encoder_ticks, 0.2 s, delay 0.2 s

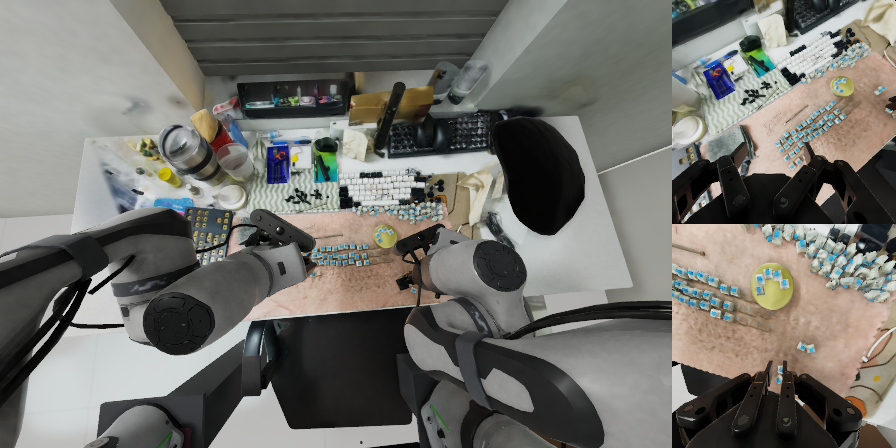R joints 13 12 -1 -167 3 177 -11, 307 -298 45, -3 -1 -100, 32 -95 0, 19. L joints 122 -18 -155 -145 48 189 -52, 398 9 121, 33 -24 -91, -58 -82 1, 88. Camera 320 -65 714, 21 -5 -98, -7 -100 4
2195,2180,2040,146,2086,4060,1924,19,3430,1838,281,393,2599,4204,1462,88

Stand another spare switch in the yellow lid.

2156,2173,2067,99,2100,4117,1927,19,3430,1838,281,393,2599,4204,1462,88
